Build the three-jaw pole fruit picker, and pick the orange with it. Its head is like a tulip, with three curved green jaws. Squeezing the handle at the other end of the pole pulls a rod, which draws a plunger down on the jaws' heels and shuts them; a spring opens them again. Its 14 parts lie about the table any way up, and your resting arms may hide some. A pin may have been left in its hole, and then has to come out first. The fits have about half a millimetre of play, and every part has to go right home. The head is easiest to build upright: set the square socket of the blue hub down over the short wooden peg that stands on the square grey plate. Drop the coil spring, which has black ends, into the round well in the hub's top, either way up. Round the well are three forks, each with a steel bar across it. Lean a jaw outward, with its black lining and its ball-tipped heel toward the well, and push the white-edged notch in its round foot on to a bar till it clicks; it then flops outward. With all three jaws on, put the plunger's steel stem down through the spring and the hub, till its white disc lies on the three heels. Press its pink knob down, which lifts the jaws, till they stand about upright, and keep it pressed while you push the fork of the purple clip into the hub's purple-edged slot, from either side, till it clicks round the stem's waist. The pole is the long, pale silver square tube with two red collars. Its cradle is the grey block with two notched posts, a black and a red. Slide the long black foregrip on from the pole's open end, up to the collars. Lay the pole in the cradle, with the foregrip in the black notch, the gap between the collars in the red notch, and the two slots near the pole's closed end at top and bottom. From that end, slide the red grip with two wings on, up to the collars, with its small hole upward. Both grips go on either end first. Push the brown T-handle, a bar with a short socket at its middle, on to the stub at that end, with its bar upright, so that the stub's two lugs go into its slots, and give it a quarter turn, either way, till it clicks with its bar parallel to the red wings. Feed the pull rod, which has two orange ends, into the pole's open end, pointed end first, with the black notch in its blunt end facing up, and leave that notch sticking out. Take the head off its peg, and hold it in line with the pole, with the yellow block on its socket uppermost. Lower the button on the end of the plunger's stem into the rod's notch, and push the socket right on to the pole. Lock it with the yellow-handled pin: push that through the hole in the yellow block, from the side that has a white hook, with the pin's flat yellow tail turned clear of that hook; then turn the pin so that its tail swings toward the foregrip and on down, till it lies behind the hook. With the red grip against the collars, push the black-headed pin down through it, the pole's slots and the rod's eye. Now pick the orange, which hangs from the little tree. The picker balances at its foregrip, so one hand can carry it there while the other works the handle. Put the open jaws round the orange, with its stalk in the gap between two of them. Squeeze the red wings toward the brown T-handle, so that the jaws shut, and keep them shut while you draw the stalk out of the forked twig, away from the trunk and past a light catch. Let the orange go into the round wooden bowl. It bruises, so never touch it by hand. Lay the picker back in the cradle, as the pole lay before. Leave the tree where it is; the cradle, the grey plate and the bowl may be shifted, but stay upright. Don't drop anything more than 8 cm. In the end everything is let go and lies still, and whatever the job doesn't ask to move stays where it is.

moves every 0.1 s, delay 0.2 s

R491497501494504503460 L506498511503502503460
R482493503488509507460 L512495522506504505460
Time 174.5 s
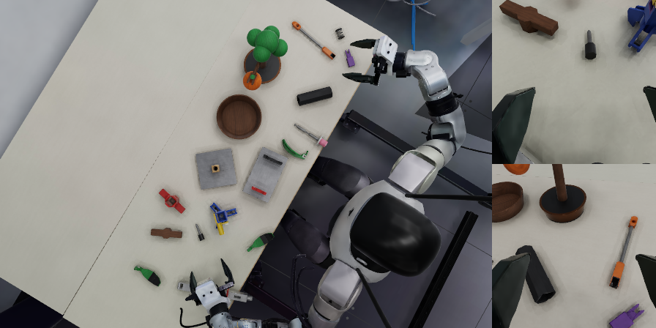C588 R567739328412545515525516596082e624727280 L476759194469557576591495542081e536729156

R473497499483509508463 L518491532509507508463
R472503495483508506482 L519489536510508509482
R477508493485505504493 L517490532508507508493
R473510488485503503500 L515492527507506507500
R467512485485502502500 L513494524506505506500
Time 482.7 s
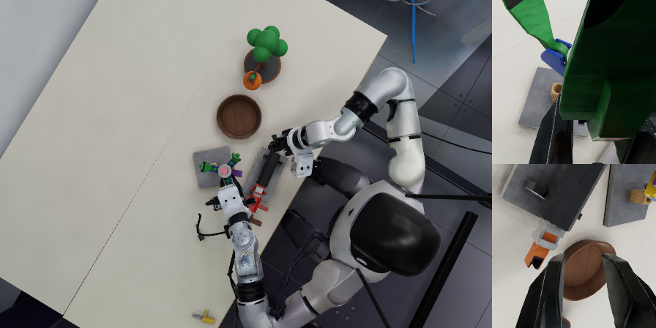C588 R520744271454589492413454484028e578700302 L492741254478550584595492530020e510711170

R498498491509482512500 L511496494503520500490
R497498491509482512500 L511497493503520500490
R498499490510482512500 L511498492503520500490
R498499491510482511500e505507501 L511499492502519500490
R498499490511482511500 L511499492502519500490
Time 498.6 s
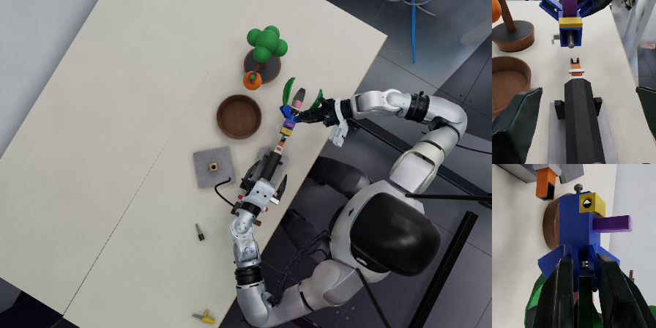C588 R536744290412546487453413516016e621721287 L522743258547533582587497451070e509720176

R503511496495500499490
R503511496495500499490
R502511496495500500490
R502508495496499500490
R502505494497499500490
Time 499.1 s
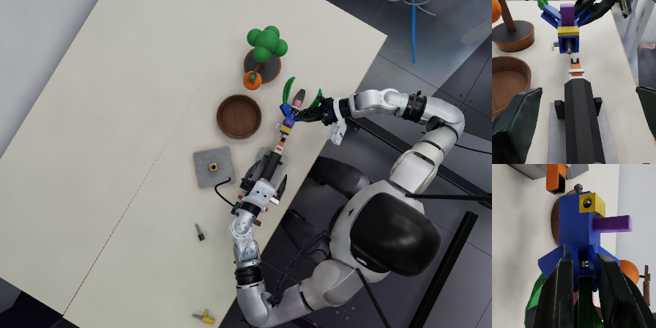C588 R536748291412546487452415521016e620723287 L522743258547533582587497451070e509720176

R502503493
R502503493
R502502493
R502502493
R502502494
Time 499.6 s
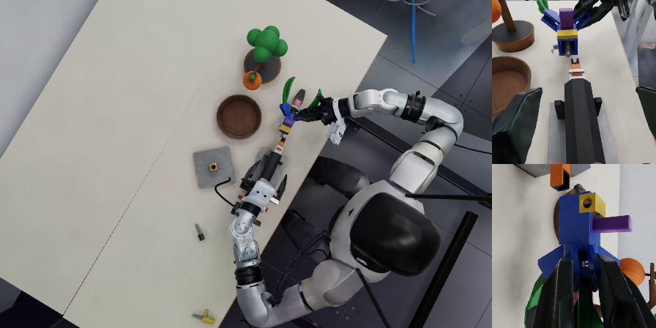C588 R536749292412546487453415522016e620723287 L522743258547533582587497451070e509720176

R501501495
R501500497
hold
hold
hold
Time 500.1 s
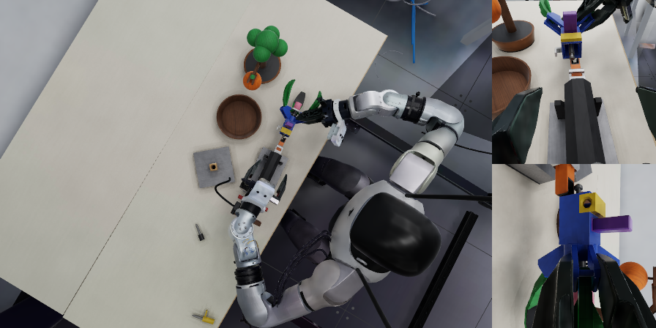C588 R537750290412545485452415523016e620723287 L522743258547533582587497451070e509720176

hold
R501500500501501500490
R502502500502502500490
R502501501503501500490
R501501502
hold
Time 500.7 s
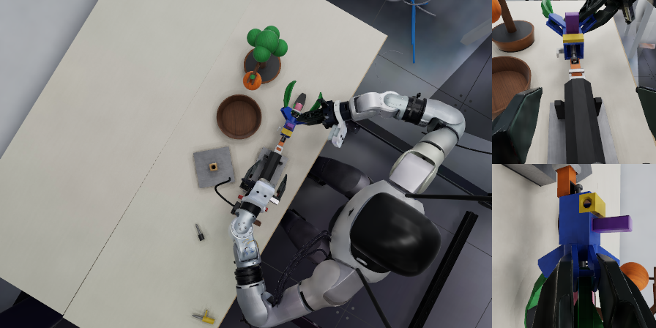C588 R537750290412545486452415524016e621723286 L522743258547533582587497451070e509720176

hold
R500501502
R500501502
hold
hold
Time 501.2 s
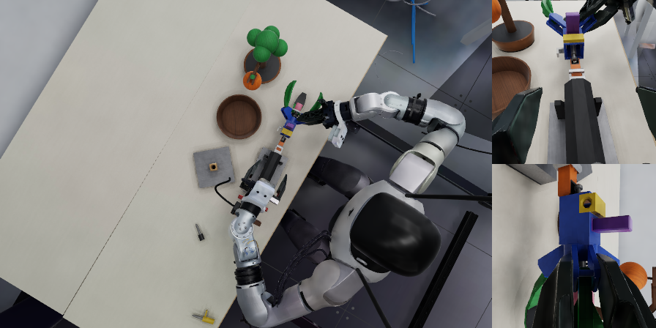C588 R537750290412545486453415522016e621723286 L522743258547533582587497451070e509720176

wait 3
R500501500
R500502501
R500503501
R500504500
R501505499
R501505499
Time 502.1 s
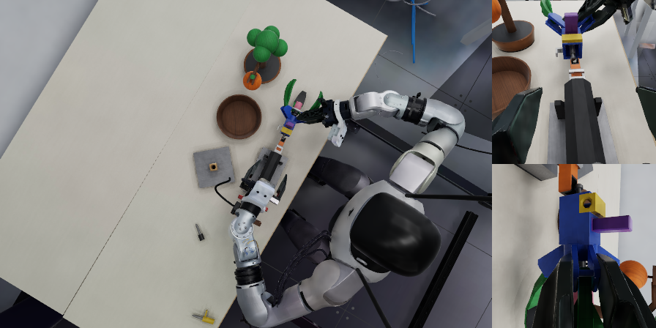C588 R537751291412546487452415521016e621724286 L522743258547533582587497451070e509720176

R500505499
R500506499
R500506499
R500505499
R500503499
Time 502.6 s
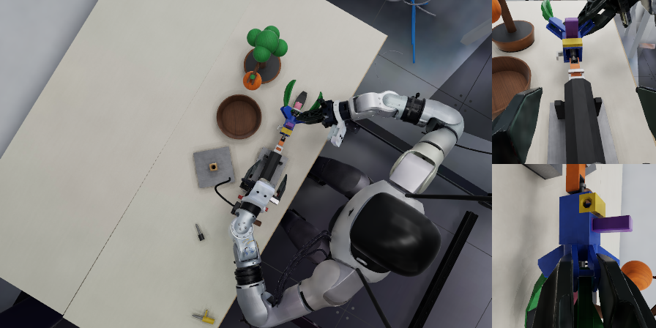C588 R537753291412546487452415521016e620724286 L522743258547533582587497451070e509720176

hold
hold
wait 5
R500500497
R499500495
R498500492
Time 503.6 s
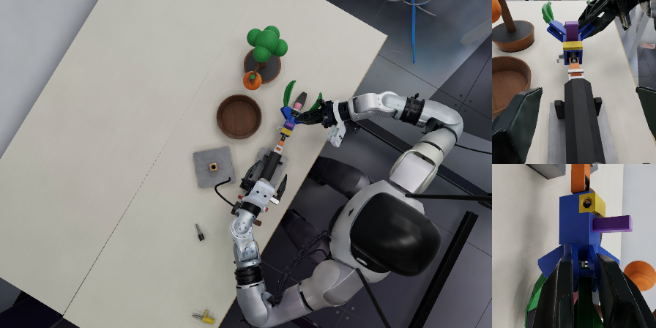C588 R537754291412546487452415522016e620725286 L522743258547533582587497451070e509720176

R497500491
R497500490
R497500491
R497499490
R497499491
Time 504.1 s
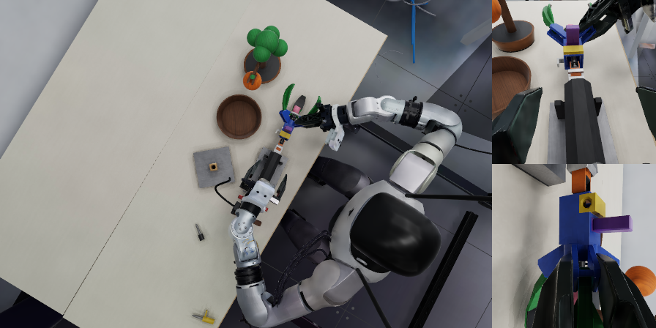C588 R536754288412545487453415522016e620726285 L522743258547533582587497451070e509720176

R497499493
R497500493
R498500492
R498499491
R497499491
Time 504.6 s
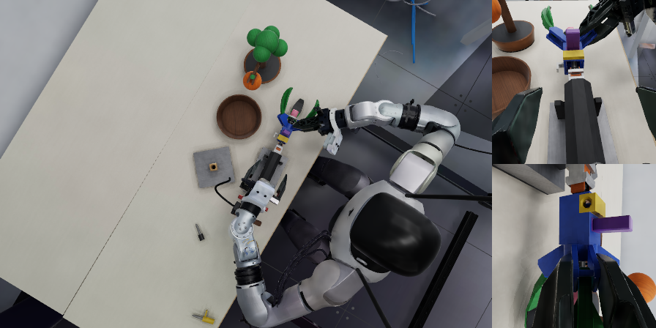C588 R535754285412545487453415522016e620727284 L522743258547533582587497451070e509720176

R497499491
R497499490
R498499491
R498499491
R497499491
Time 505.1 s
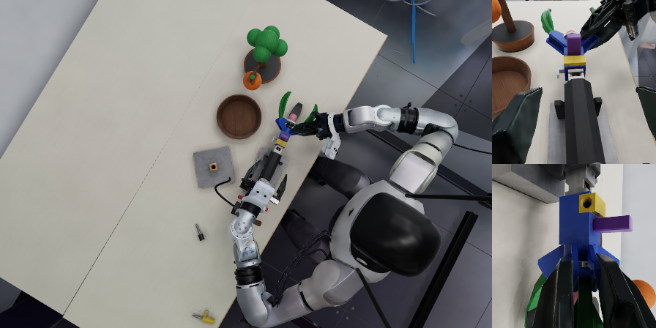C588 R534753282412546487453415522016e619729283 L522743258547533582587497451070e509720176

R497499491
R497498491
R498498490
R498498491
R498498490
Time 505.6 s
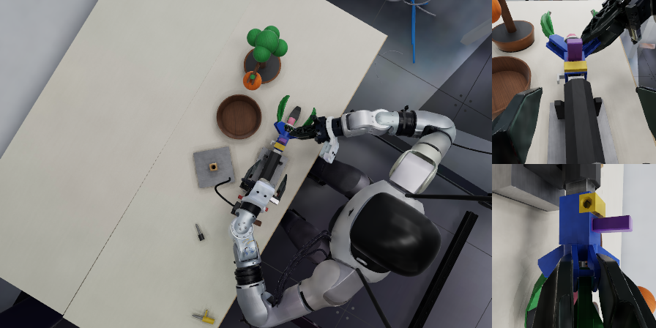C588 R533753280412546487452415522016e619730283 L522743258547533582587497451070e509720176

R497498490
R498498490
R499498492
R500499494
R500499495
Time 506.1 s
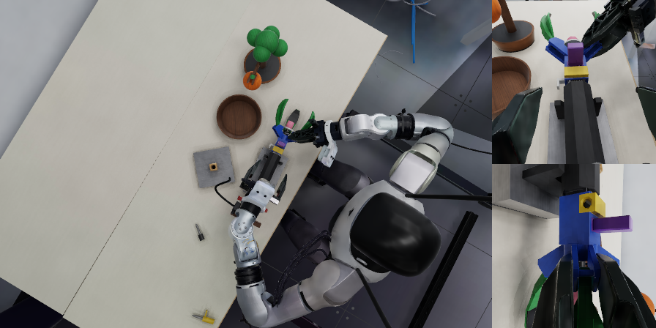C588 R532753278412546488452415522016e618732282 L522743258547533582587497451070e509720176

R500499495
R500499495
R500499496
R500499497
R500499497
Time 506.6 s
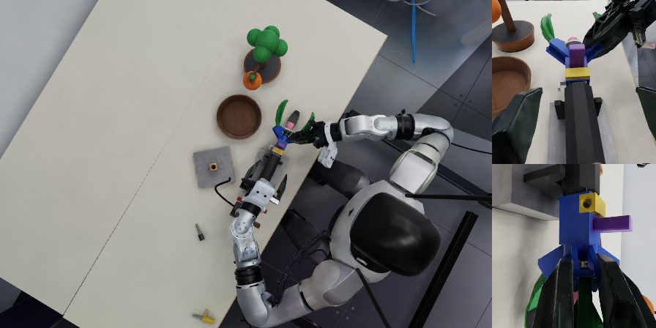C588 R532753277412546488452415522016e618732282 L522743258547533582587497451070e509720176

R500499497
R500499497
R500499497
R500500498 L495499487495495498460
R500501499 L490499474491489496460
L487499465488485494471
L487498464488485493490
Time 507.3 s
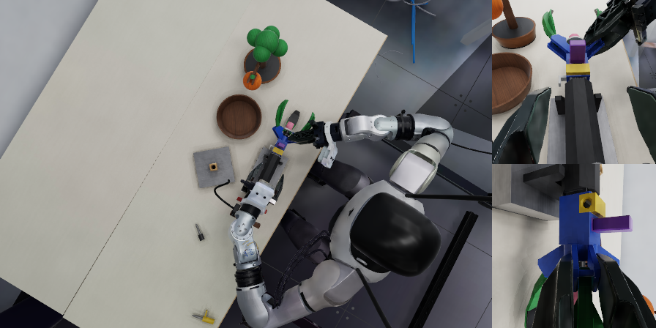C588 R532753277412546488452415522016e618732282 L521743255544536582589495454046e510718174

L492497477493490495500
L491498477493489496500
L488501471491487495500
L489501476492489496500
L490499477494489496500
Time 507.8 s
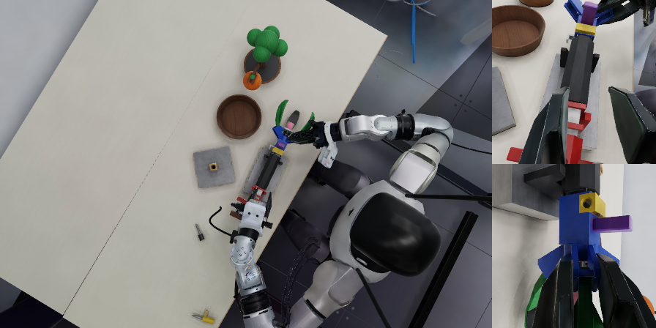C588 R532753277412546487452415522016e618732282 L515743242530548583595483475027e515705164

L488501472492487496500
L488501475492489497500
L489500477493489496500
L487504470491487494500
L489506473492488495500
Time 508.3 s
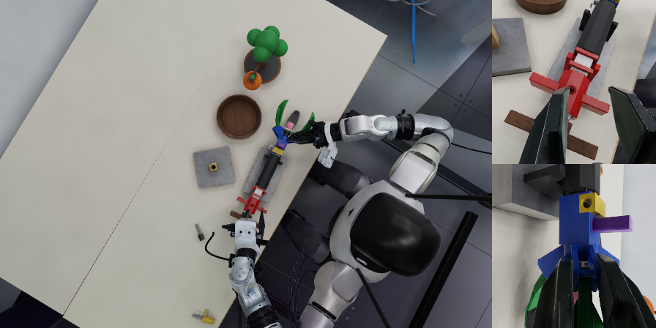C588 R532753277412546487452415522016e618732282 L510743231518557580597477494027e521691161

L488506472492487495500
L485507466489485495500
L487507470490487496500
L487508469491487495500
L485509463489485495500
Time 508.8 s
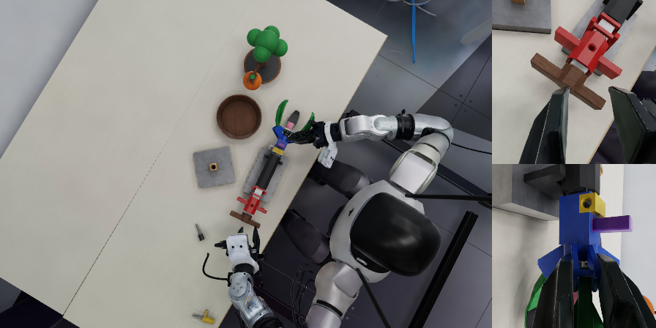C588 R532753277412546487452415522016e618732282 L505745220509567574595472514027e525681164

L486508467490487496500
L487509465489486495500e506498497
L486510461487485494500e505501495
L488510465488487495500
L490513460487486494500
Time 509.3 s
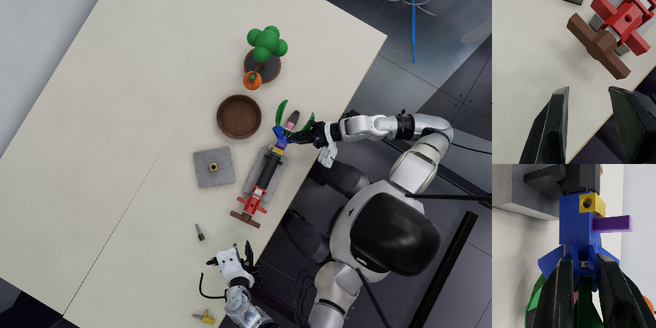C588 R532753277412546487452415522016e618732282 L500746210501574567590470532027e527678165

L487511458487484495500
L488508464489486496500
L487508463488486496500e501505495
L485509459487484495500e499508494
L489510462488487495500
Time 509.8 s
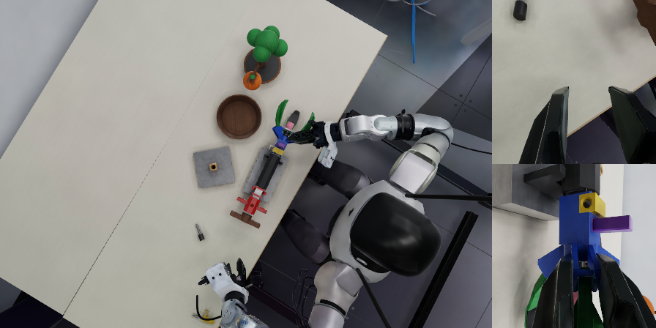C588 R532753277412546487452415522016e618732282 L495750198495583555580470552027e527679164

L491512457486485494500
L488510456486485495500
L488508463488487496500
L487507461487487497500
L486508457486485496500
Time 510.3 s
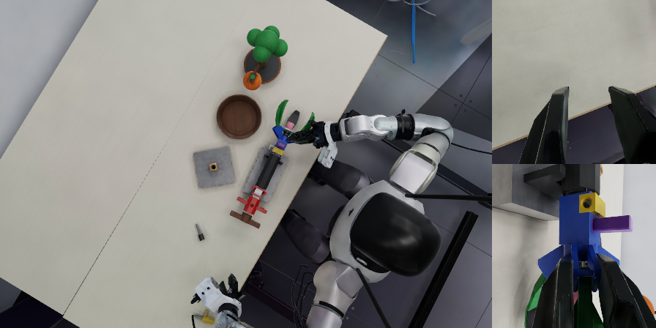C588 R532753277412546487452415522016e618732282 L489754186493591542567473569027e526682162

L488506462488487497500
L488506460487486497500
L487507456486485496500
L490506462488487497500
L489503461487487498500
